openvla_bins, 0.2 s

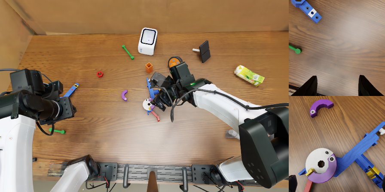R 61 -7 710, -52 9 85, 49 -78 39, 96. L -282 58 579, -2 14 99, 95 -29 6, 44. Camera 748, -5 -38 -92

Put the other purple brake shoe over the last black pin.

95 122 147 134 108 97 245 117 129 122 131 127 124 110
